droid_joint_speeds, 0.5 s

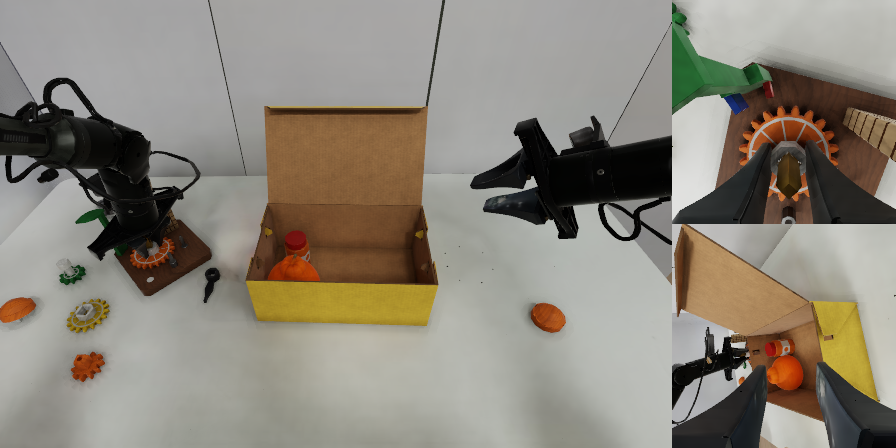R joints -11 93 -54 72 53 -33, 385 -215 197, 50 66 -55, -19 -54 -82, 35. L joints -3 124 -88 19 50 -76, 453 318 39, 14 22 -97, 86 -50 1, 24. Camera 15 -16 491, 73 1 -68, -1 -100 -2

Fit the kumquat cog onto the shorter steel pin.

[0.00, 0.00, 0.00, 0.00, 0.00, 0.00, 0.65, 0.00, -0.06, -0.02, -0.02, 0.05, 0.02, 0.64]
